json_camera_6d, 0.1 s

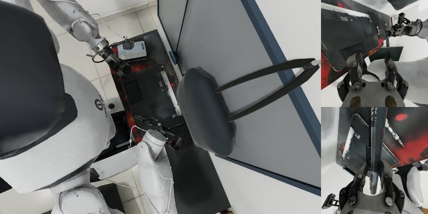R -9 106 842, 12 -13 98, -46 87 17, 33. L -162 -152 812, 62 70 36, -2 48 -88, 61. Camera 967, 0 -16 -99
{"right": {"position": [-0.009, 0.106, 0.842], "rotation": [0.880, 0.474, -0.045, -0.460, 0.871, 0.170], "gripper": 0.033}, "left": {"position": [-0.162, -0.152, 0.812], "rotation": [0.785, -0.536, -0.311, -0.021, 0.479, -0.877], "gripper": 0.061}}

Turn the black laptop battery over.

{"right": {"position": [-0.020, 0.081, 0.838], "rotation": [0.798, 0.602, -0.022, -0.589, 0.787, 0.183], "gripper": 0.000}, "left": {"position": [-0.154, -0.139, 0.803], "rotation": [0.798, -0.539, -0.269, -0.020, 0.424, -0.906], "gripper": 0.062}}
